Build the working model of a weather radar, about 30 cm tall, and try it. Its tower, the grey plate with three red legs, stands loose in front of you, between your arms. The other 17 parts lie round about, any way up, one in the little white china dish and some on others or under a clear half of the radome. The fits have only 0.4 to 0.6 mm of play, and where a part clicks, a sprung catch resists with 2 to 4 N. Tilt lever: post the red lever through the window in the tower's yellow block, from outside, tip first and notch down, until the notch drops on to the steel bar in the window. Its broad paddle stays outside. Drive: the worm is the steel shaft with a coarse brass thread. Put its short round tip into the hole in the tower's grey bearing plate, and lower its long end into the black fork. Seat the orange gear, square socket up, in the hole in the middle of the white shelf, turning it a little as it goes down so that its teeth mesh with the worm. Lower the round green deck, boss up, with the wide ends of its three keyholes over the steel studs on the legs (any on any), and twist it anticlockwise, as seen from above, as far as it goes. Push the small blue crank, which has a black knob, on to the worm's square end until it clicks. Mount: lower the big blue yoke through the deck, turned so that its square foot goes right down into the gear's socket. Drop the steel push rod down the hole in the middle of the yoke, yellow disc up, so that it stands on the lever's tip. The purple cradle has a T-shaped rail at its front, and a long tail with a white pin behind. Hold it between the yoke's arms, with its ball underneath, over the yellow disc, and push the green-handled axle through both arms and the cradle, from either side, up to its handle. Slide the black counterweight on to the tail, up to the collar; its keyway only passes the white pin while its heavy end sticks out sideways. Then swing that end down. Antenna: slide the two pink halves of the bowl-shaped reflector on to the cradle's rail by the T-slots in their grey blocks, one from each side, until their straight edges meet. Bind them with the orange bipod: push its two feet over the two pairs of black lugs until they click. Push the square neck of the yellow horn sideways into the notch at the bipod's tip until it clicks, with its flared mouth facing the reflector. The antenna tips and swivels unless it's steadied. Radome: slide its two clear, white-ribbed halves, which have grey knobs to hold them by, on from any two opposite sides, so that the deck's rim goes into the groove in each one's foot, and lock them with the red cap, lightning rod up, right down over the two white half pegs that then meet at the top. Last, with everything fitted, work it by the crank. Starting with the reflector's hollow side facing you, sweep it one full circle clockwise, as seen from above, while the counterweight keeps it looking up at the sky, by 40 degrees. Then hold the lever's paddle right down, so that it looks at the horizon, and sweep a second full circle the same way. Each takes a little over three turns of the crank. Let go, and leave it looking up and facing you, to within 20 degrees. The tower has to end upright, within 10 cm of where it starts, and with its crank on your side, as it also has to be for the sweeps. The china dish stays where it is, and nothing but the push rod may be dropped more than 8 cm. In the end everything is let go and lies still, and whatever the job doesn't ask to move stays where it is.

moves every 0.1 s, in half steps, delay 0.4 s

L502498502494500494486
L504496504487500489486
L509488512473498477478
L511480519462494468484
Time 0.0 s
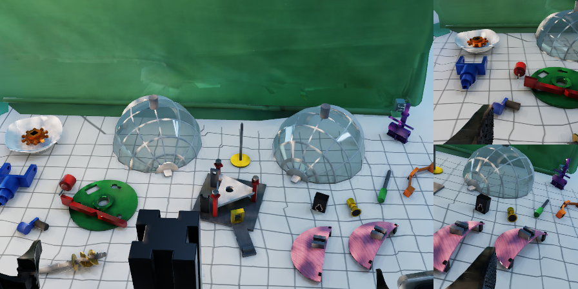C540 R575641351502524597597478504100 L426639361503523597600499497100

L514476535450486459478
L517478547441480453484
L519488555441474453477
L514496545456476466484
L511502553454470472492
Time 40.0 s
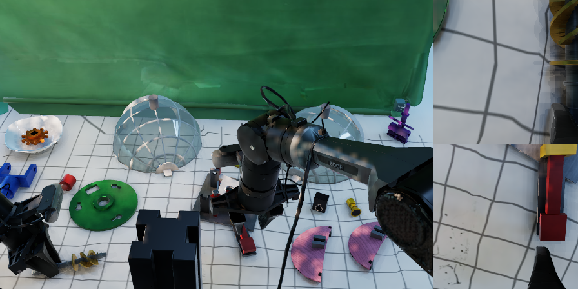C540 R518660386495599515597501524036 L434677376550586489516478404012

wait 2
R498506508504504504487 L500492500
R497512518510508507487 L500486500
R490520535521516519481 L504470504500496500490
R483528549530522528486 L506454508498494498490
R479524563540528542484 L523442525492482496490
R480514573549534551491 L538434540488470495490
R484496571551536557500 L565438557480454493490
R488482565551536561500 L586442571473440489490
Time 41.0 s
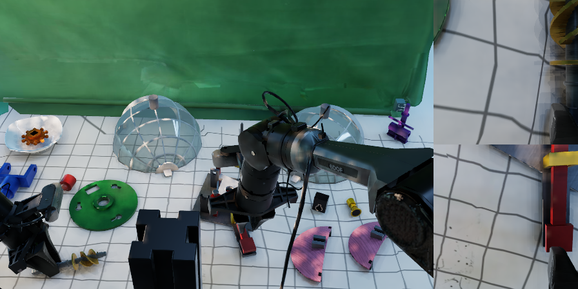C540 R516663389490597522598506518010 L435675377550586489518478404012

R495474552547532558500 L604446578465430484490
R500472544545528556500 L614450578459426480490
R506478530534520542500 L622452569453428477490
R509484520528514535500 L628448565451430477490
R507498512517506519500 L631446557449432475490
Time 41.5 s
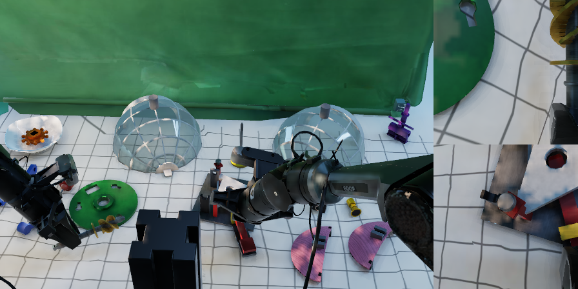C540 R513667401467577554592539502000 L447666388556583494544464418012

R506510506510502507500 L633442551447434475490
R506508502 L630444541445440475490
R506504500 L628444535443444475490
R506502500 L610458526449456477490
R506502500 L593470521455466480490
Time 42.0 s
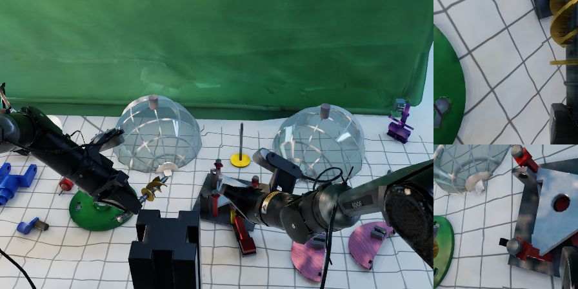C540 R513664405458559569581558500000 L471660398568573496566436460012

R506502500 L563488519469480486490
R506502500 L539500516479490489490
R506502500 L519502515492496492490
R504502502 L509500514498500494490
L507488510
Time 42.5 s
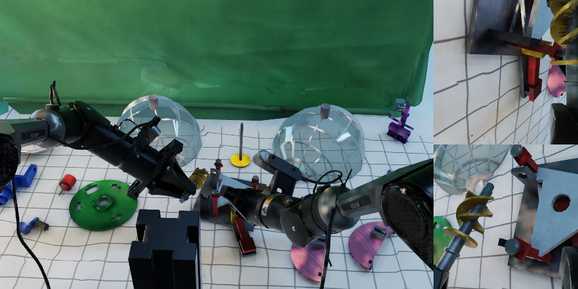C540 R513665405458558570581558500000 L494655402579561493562422508012

L504480508504500494490
L504476506504500494490
L504476506504502494490
L502478506506502496490
L502478506506502496490
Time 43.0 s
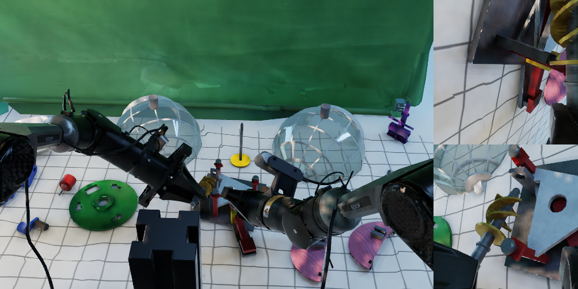C540 R514665405458557570582558501000 L497660404580559491560422517012

L502480506
L502484504
L502488502
L500492502
L500494502
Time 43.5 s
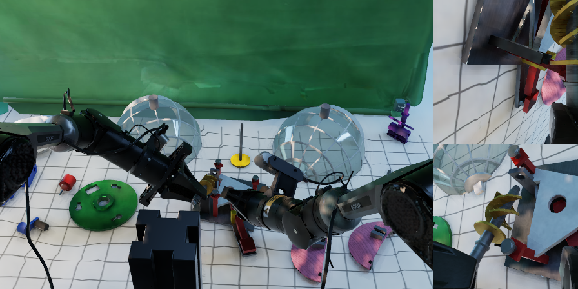C540 R514665405458557570582558501000 L497659404581558491559421516012

hold
hold
hold
hold
R500508500
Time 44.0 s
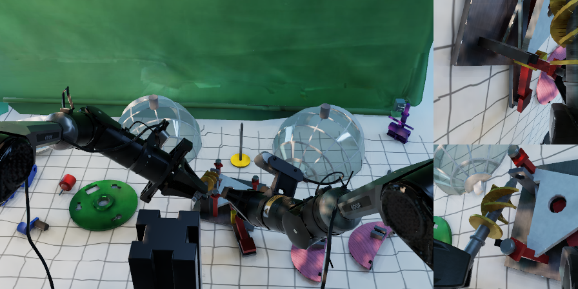C540 R514665405458557570582558501000 L498657404581558491558420515012

R500518502
R500524502
R500526500
R500522500
R500520500
R502522498
R504526496
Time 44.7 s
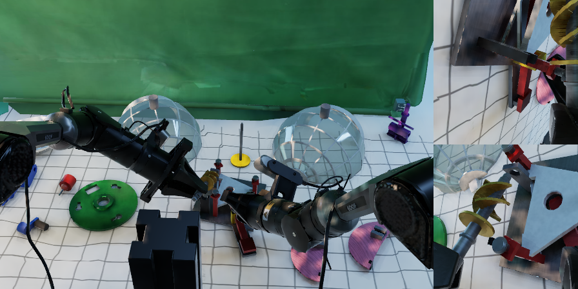C540 R514669405458558570582558501000 L498657404581558491558420515012

R504524494
R505524490494502496500
R505524490492502496500
R505524488492500496500
R503524488492500496500
